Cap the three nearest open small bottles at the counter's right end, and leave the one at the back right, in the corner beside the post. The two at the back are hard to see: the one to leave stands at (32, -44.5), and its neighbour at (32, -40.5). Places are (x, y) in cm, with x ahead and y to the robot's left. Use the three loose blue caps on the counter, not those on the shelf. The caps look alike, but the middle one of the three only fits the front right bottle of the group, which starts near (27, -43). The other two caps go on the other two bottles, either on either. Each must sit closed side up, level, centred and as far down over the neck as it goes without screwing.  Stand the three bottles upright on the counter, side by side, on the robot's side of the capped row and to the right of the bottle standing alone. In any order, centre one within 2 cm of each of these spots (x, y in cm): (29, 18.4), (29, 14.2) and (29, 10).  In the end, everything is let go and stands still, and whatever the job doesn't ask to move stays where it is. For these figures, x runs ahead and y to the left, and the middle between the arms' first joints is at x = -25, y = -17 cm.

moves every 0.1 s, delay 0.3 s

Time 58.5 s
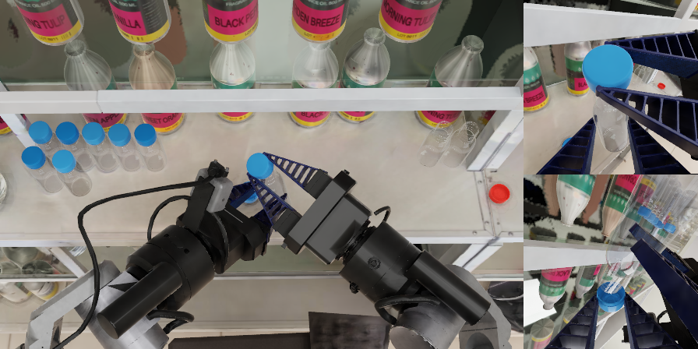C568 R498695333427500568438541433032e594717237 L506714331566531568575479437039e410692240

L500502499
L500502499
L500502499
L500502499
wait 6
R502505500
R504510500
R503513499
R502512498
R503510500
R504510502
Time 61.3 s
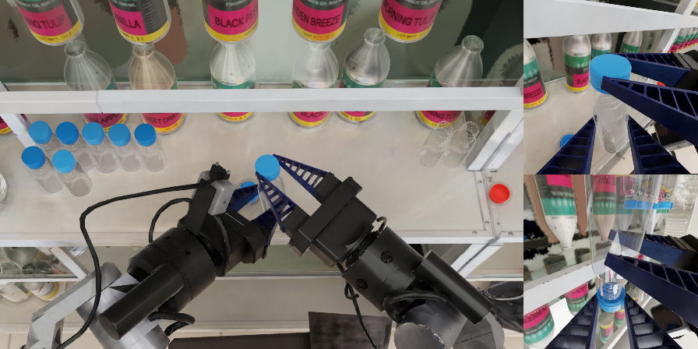C568 R501699334427497568432501427032e593718233 L506716330566532568575478437039e410692240

R501515499497500497490 L498494504
R501514499497500497490 L499493504
R502514499497500498490 L499493504
R502514499 L499493503
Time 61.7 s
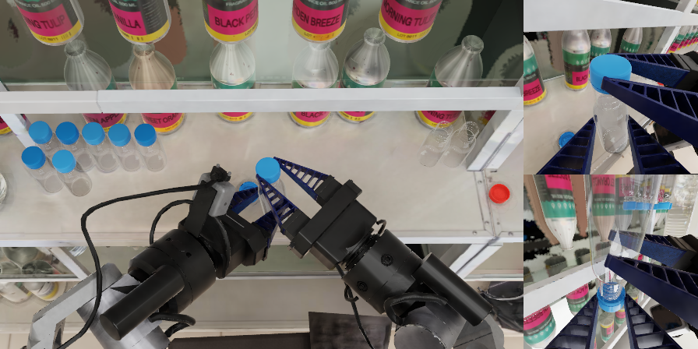C568 R501700333427497568432501427032e594718233 L506717330566533567575478437039e410693240

R502514499 L499493503
R502514499 L499493503
R502514499 L499493504
R501507500498500498490 L499493504
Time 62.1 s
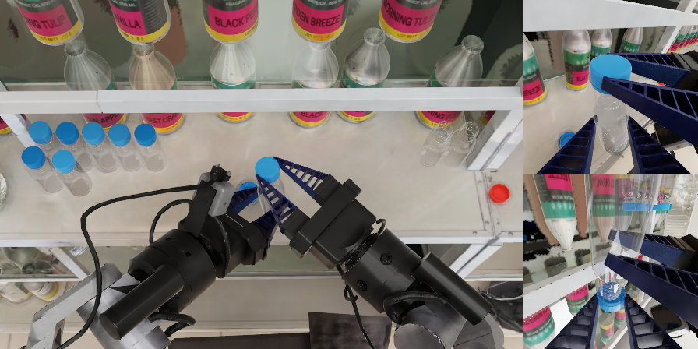C568 R501700333427497568432500427032e593718233 L506717330566533568575478437039e410693240

R501500501499500497490 L499493503
R499493502502500495490 L499493503
R498487502505501494490 L500495502
R497489501509501491490 L500497502
R497491499513500489490
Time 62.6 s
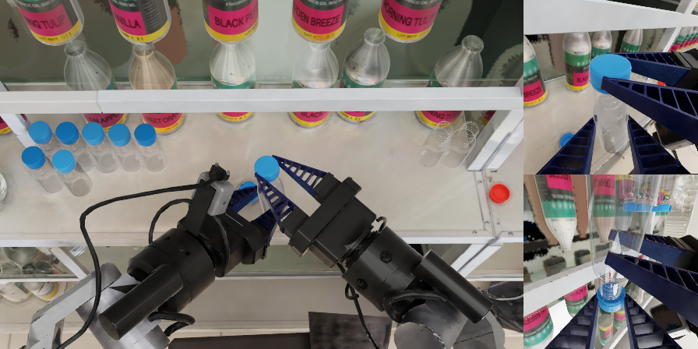C568 R501699334427500568432504427032e592719234 L506716330566531568575478437039e410692240

R497494498514499488490 L501502499
R496495497514499488490 L500503499
R497496497511500491490 L500503499
R498497497508500494490 L500503499
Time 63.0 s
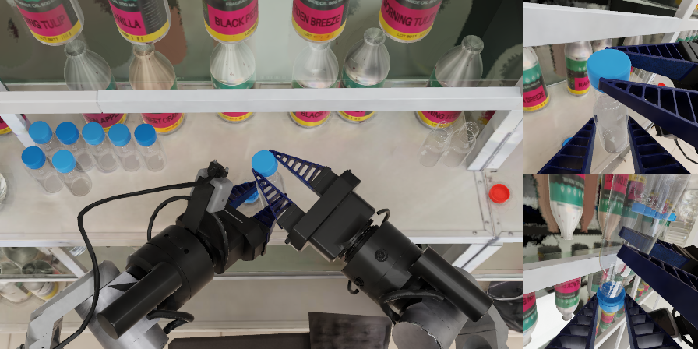C568 R500696334427501568434526429032e591718235 L506714331566530569575479437039e410692240

R499498498504500497490 L500503498
R499498499 L500503498
R499498499 L501503499
R499498499 L501503499
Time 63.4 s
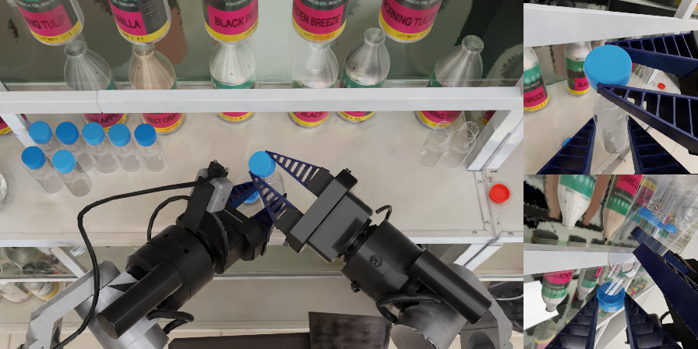C568 R499695333427500569437540433032e593717237 L506714331566530569575479437039e410692240

R499498499 L500503499
R499498499 L501503499
L501503499
L500503499
L500503499
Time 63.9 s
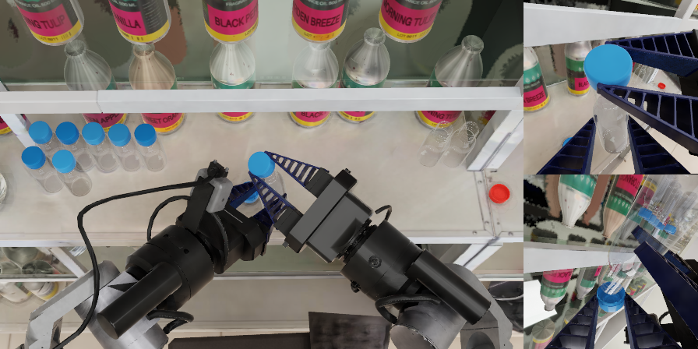C568 R499695333427500569437541433032e593717237 L506714331566530569575479437039e410692240

L501503499
L501503499
L500503499
L500503499
L501503499
L501503499
L500503499
L500503499
L501503499
L501503499
L500503499
L500503499
L501503499
L501503499
L500503499
L500503499
R499501502496500499490 L501503499
R498501504492501498490 L501503499
R499499503495501499490 L500503499
R500498501 L500503499
R501504500 L501503499
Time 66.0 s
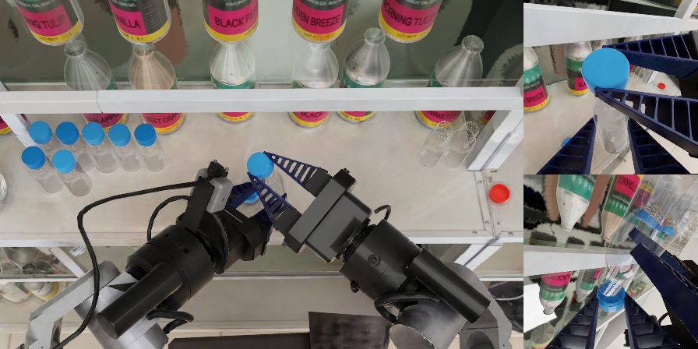C568 R498696334428506569438537431032e592718237 L506714331566530569575479437039e410692240

R501508499 L501503499
R502509500 L500503499
R503508502 L500503499
R505506504496500503490 L501503499
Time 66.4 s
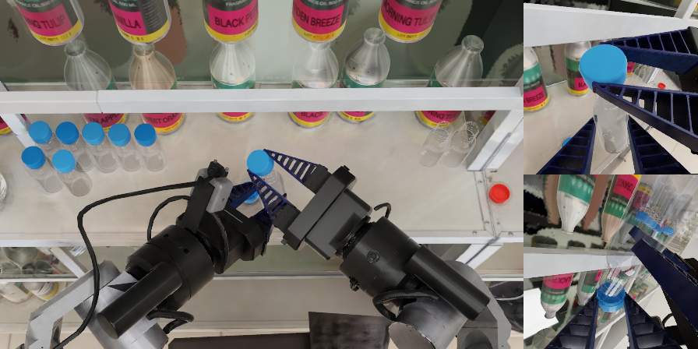C568 R498696334428505569437537431032e590718237 L506714331566530569575479437039e410692240

R505505504492500506490 L501503499
R505503504487501510490 L500503499
R504503504484502514490 L500503499
R504504503484503515490 L500503499
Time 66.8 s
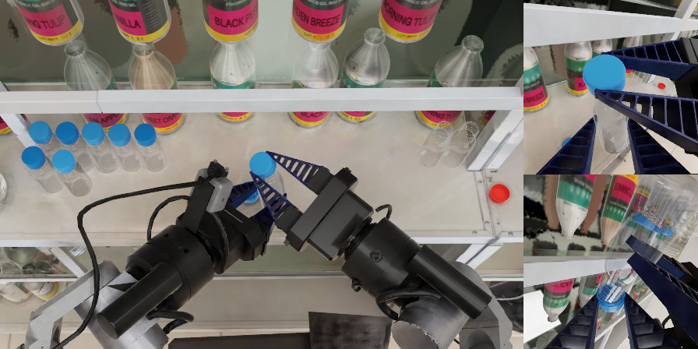C568 R500698335427506568436530429032e590718236 L506714331566530569575479437039e410692240

R503506502485502513490 L500504498
R502507499490501508490e502501496 L500504498
R501509497495501504490e508499498 L500503499
R501510497 L500503499
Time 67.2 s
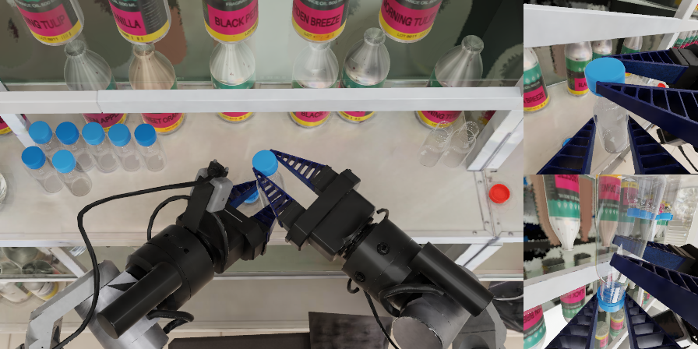C568 R500698335427506568431501427032e587720234 L506714331566530569575479437039e410692240

R500510497 L500503499
R500509498 L500502499
R500507498
R500505499
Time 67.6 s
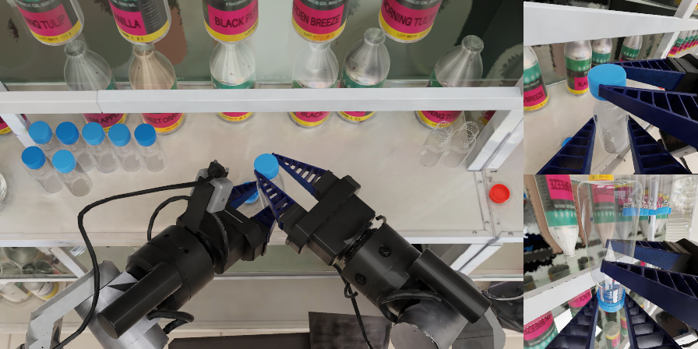C568 R501700334428505569431496428032e588720232 L506714331566530568575479437039e410692240

R500505499
R500505499
R500505499
R500505499
R500505499
R500504499
R500503500
R500503500
R500503500
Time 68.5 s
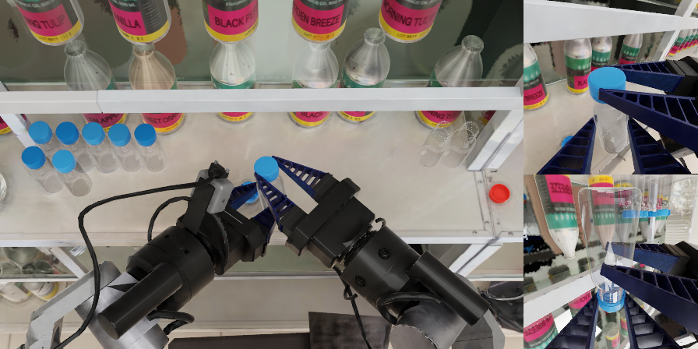C568 R501701334428505569431495428032e588720232 L506715331566531568575479437039e410692240

hold
hold
R500500500500500499516
R500499500500500499516
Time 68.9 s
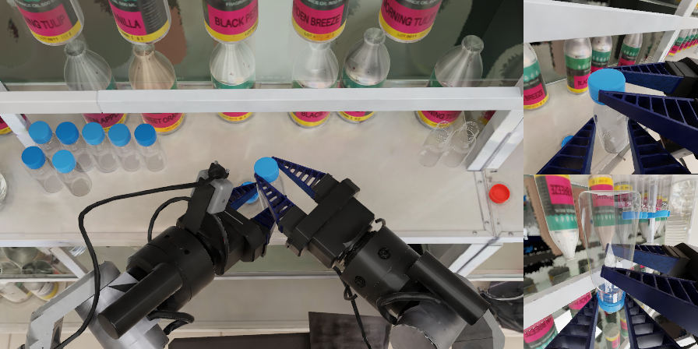C568 R501701334428506569431495428032e588720232 L506715331566531568575479437039e410692240

R504497495499500499514
R507492490
R514492488504501496500 L497501500500499501490
R519494488508501492500 L494502500501497502490
R523496495518502483500e531490497 L487504499502493502490
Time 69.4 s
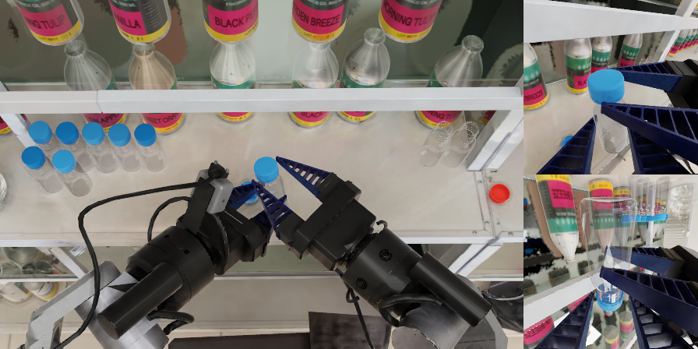C568 R501702333428508569431496428046e589720231 L506715331566531568575479437039e410693240

R525497500526503475500 L483505498503491502490
R526498502532504466500 L476508499503488504490
R528497502534506461500 L472509499503486504490
R531499503532508459500 L468510499503483504490
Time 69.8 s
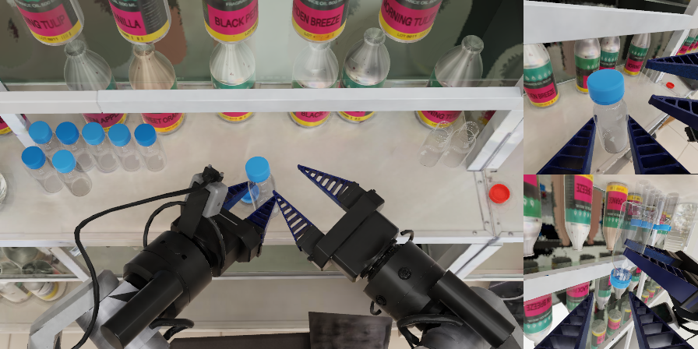C568 R511701330432509573432529433046e598718227 L501716332559530575581484443039e412697235

R533499504531510458500 L464511500503481505490
R536500506528512455500e497503485 L462512500503480505490
R536502506525513454500e493505486 L460514501502479505490
R537501507520513453500 L459516502501477504490
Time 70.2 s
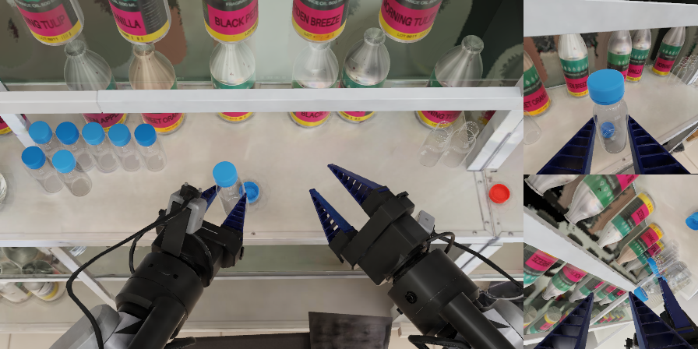C568 R524702331448511585465588468046e605715224 L487719333537529588593494463039e418707224

R537504507517513451500 L458516503501477503490e543524482
R536505511514512450496 L459518504500477502490
R534509514510511449500 L457518505499476502490
R533515519506509448500 L460518506499477502490
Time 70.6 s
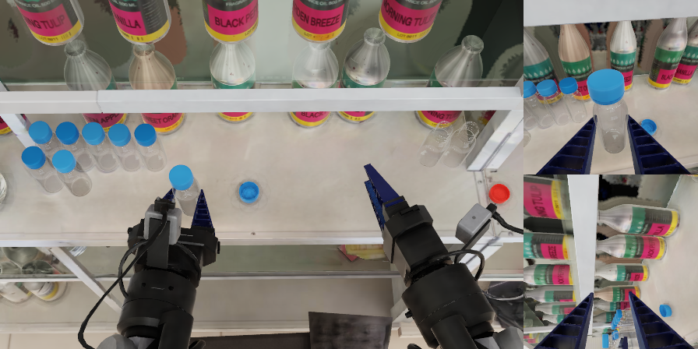C568 R541705334475513596533594496046e605715223 L470724335505526596600501494039e432717215

R532520522503509448500e494498526 L462517507500478502490
R530523524499508453500e489500525 L466515508500480501490e515503519
R526525524496508460500 L468514508500482501490e505499525
R523521523497508472500 L475510508500486502490
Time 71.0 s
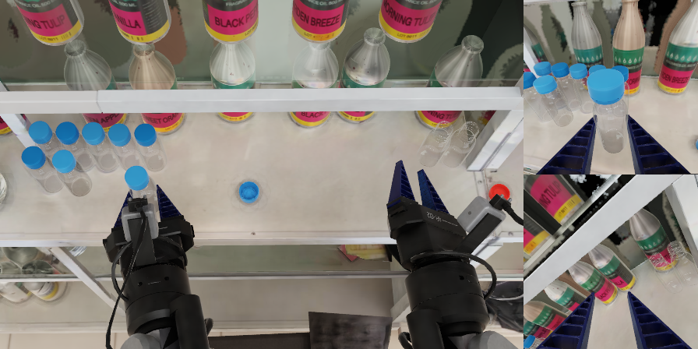C568 R557712340502515599590544492043e606713230 L453730338472525593596505528039e446723215

R518520521498507483500 L481511507499488501490
R512514515499505493500 L485507505500491500490e496496519
R507508511500504498500 L490505503500494500490e487495517
R502501507 L497502502
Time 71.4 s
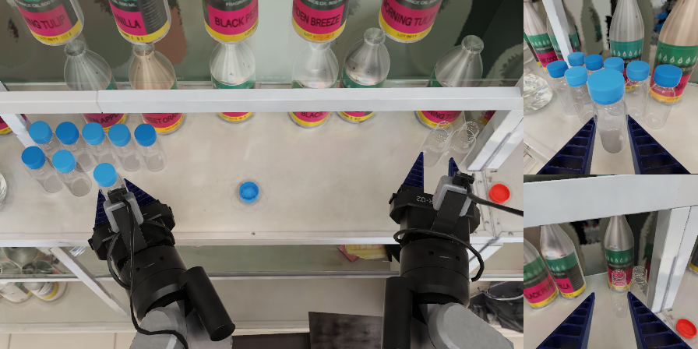C568 R567723349520517596598501480043e602713238 L441735341452525584587506549039e450723222

R499497504 L503501501
R498494502 L502501500
R498494502
R498494502
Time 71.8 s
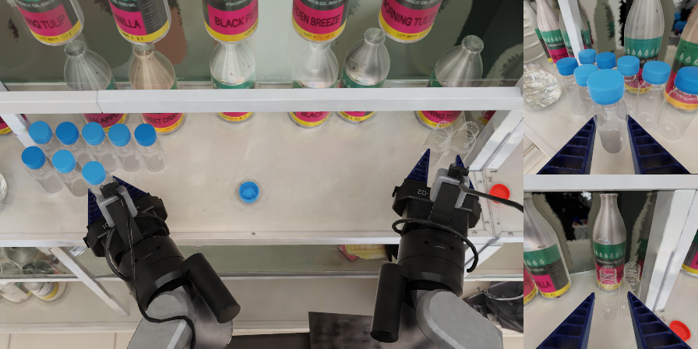C568 R570727351524518595597499476043e600713240 L438736342447525581584506553039e448722227

R498494502
R498494502
R498496502
R499498501
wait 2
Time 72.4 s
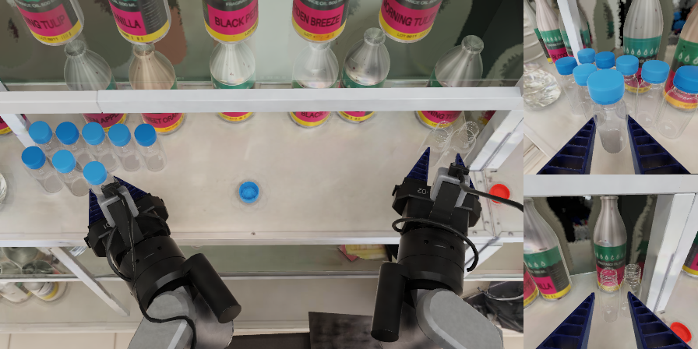C568 R570725351524517596597499476043e600713240 L439736342447525581584506553039e448722227

R501500508 L497501505
R502502516500501501500 L494503510
R504504523 L490505513
R504505526500502500500 L488507514e486493515
R505503520 L491506510e486493513
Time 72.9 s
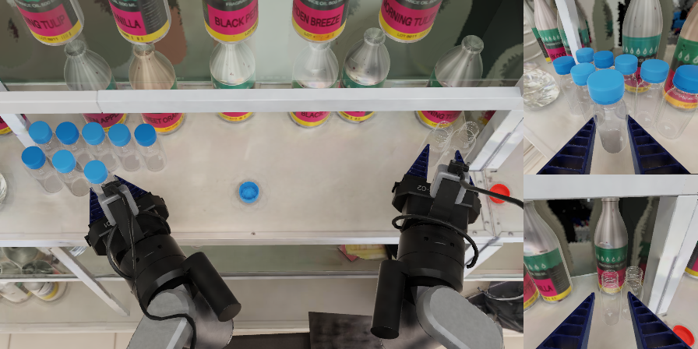C568 R570726354524517596597500476043e599713242 L438737344447525581585506553039e447721228

R503502512500502500500 L497504505
R502501506500502500460 L501504501
R500501503500501500460 L500502500
R500500501500500500470 L500500500500500500514
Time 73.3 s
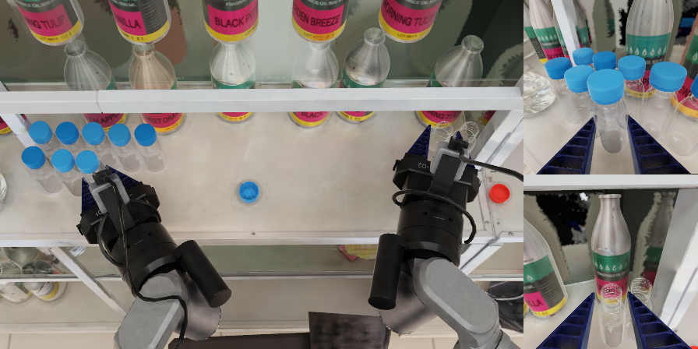C568 R572727361526517595596500474043e597712246 L435739348447525581584506553039e444720232

R500499500500500500474 L500499500500500500507e493497504
R499495498499500500474 L503498496500500500506e492497501
R498491495499499500474 L506497492
R494484492500498500490 L512496485
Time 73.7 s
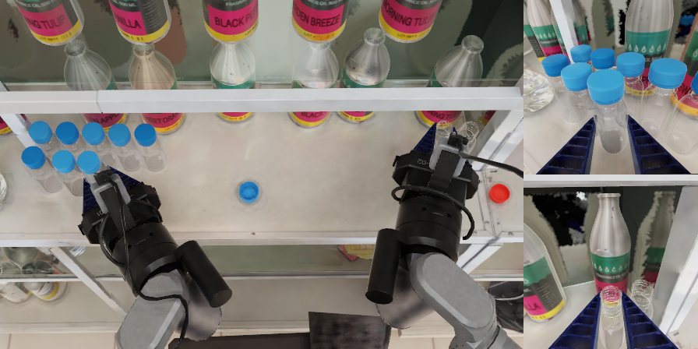C568 R572727362527517595596500473026e596712247 L435740348447525581584506554046e444719232

R491482490499497500490 L514495479
R481483486498493501490 L521489477500504499500
R475483485498491501490 L525485477500508499500
R464485482497487501490 L528480478501516498505
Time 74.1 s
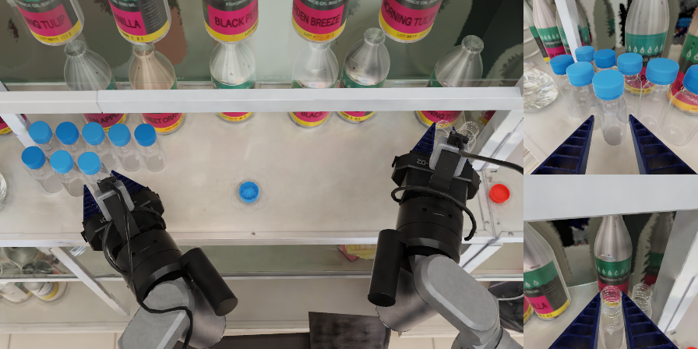C568 R569722359524519595597500476026e598711247 L438738342447525581584506554046e441719229

R456486481496484500490 L531477479501522497505e463489470
R447484480497480500490 L532472480500528496506
R441482480498478500490e499497506 L535470481500532495500
R436483479497476500490e496496509 L533468483501532494506
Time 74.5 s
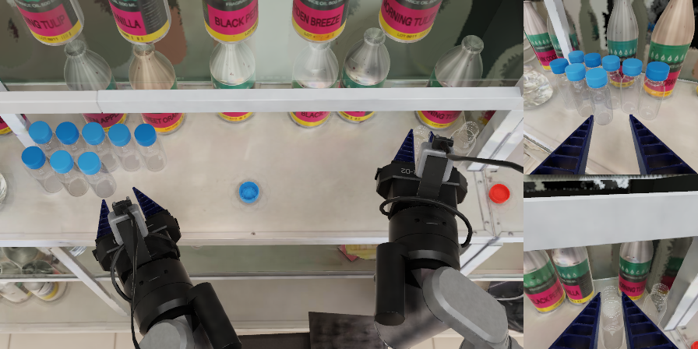C568 R555716353507524597600500493026e600710248 L449730334465525590594503535049e433717220

R432483479497476500490 L533470485500533495500
R432482481498475499490 L531473488499531495506
R431485480498474499490 L529476490498529495500e461440506
R435486482498476499490 L527483494497524495505
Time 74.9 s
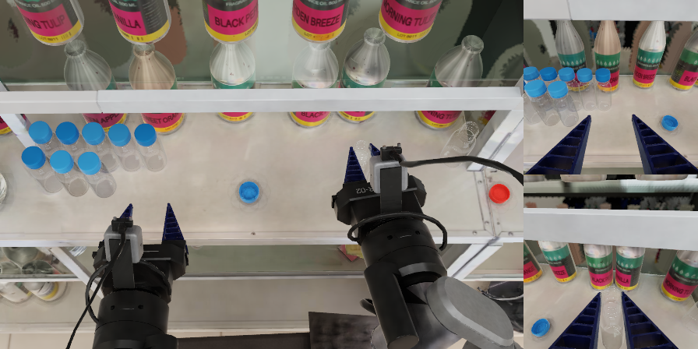C568 R529710345475529592597500526026e600707252 L464719327514528595599495487056e411701214

R438489483498477498490 L522489498497519497500
R443491485498479498490 L520497504497513497500
R446492486499480498490e480486521 L517502509497509497500
R455494489499483498490e480488517 L513506514497506497500
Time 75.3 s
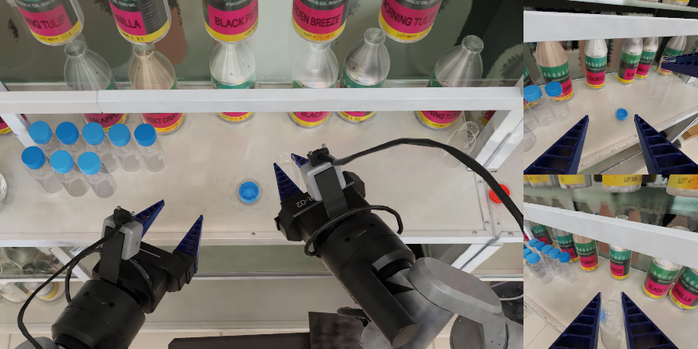C568 R501706337445534576581501559026e596701262 L476712323548530582588486454061e398681218

R462494491499486499490 L508506517498504498500
R475496495500491499490 L505506515
R483498496500494499490 L504505511499501499500
R492500499 L503503505
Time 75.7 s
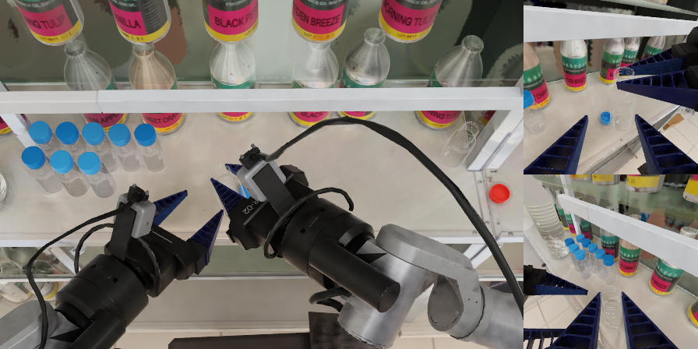C568 R482703333428537559564500577026e590695269 L482714328557531576582480446061e397675227

R496499500 L501501502
hold
hold
hold
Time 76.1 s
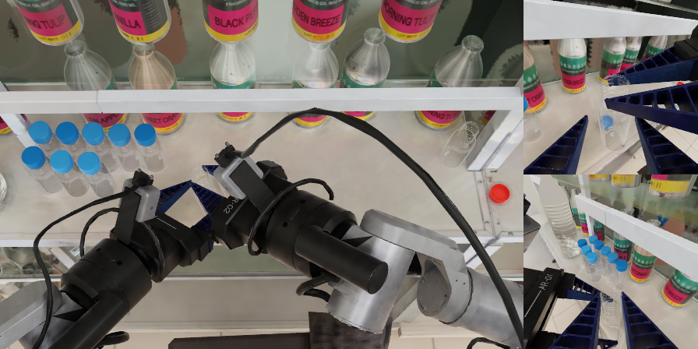C568 R478703332426537555560500580026e588693272 L483715331558531575581479446061e398675231

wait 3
L501500500500500500489
L502499499500500500489
L501499499500500500460
L501499499500500500460
R500499500500500500514 L500499500500500500460
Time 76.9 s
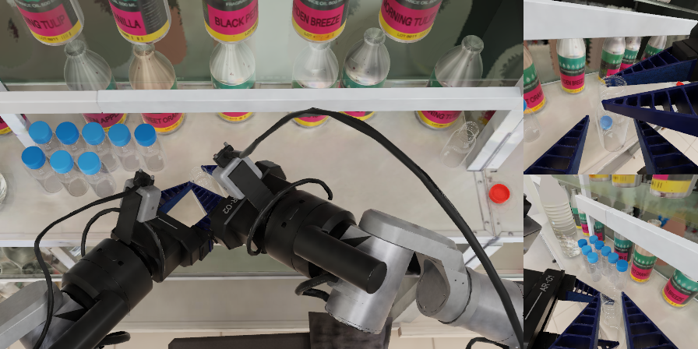C568 R478703332425537555559500580026e588693272 L483715330558531575581479446052e398676231

L500499500500500500463
R503498498500500500524 L500499500500500500463
R507498496500501501515 L500499500500500500463
R515499491501502502508
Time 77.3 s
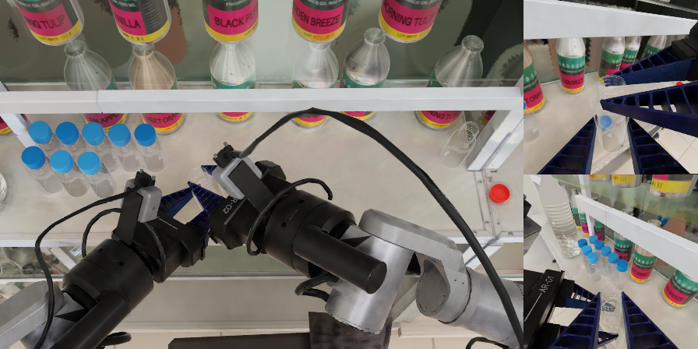C568 R477702332425537555559500581037e588693272 L483715330558531575581479446038e398676231

R521503487
R527512494501503502500
R532519504501505503500
R535537509501508503500
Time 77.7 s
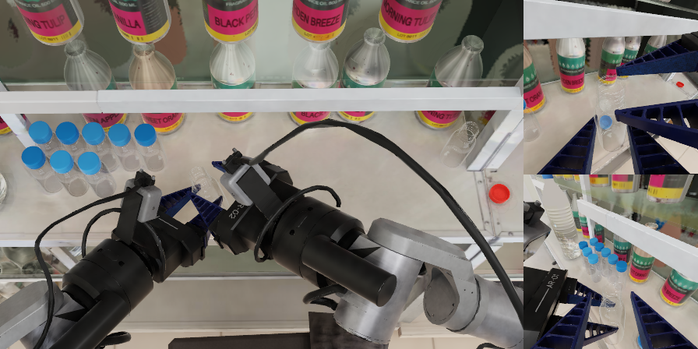C568 R482701328425535557560499580050e592695269 L483715330558531575581479446038e398676231

R535546512502509503500
R528558512500509503500
R522562514500510502500
R510561511500509502500
